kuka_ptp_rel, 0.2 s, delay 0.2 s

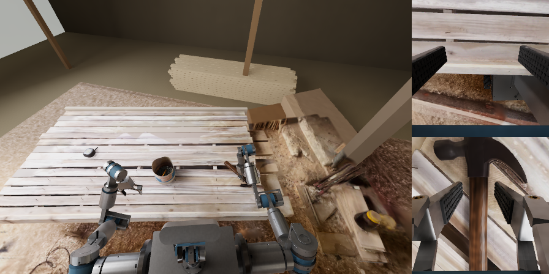R joints 154 -86 -100 -46 -3 110 142, 555 -375 150, -2 -25 -97, -61 77 -19, 45. L joints -124 -80 109 -117 -32 141 -36, 421 399 281, 3 -1 -100, -1 -100 1, 93. Camera -75 -33 1360, 66 -4 -75, -7 -100 0

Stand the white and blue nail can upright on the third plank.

R: PTP_REL {A1 -0.50, A2 -0.84, A3 1.71, A4 -7.36, A5 -2.63, A6 6.86, A7 -1.73}
R: GRIP(47.1)
